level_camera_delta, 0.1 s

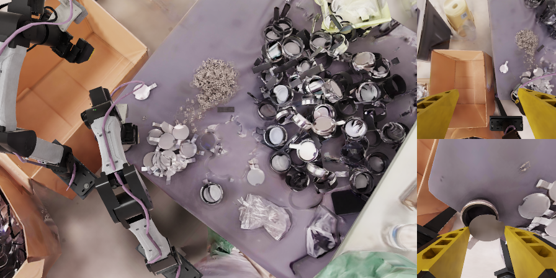R -269 1181 297, 0 100 -2, 100 0 7, 56. L -352 923 509, 32 88 35, 77 -2 -64, 94. Camera 1240, 0 97 25, 100 0 0

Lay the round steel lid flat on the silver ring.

R491496504501501500459 L500500500500500500501
